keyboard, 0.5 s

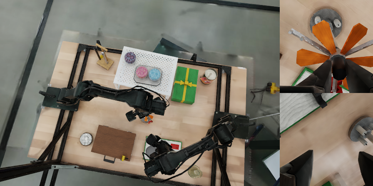R 100 1043 36, -13 83 55, -74 -45 50, 41. L 33 989 170, 14 99 -4, 89 -11 44, 11. Camera 1147, 0 96 27, 100 0 0

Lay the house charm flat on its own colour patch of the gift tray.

R> a10 r9 w16 i12 q13 l9 L> x11
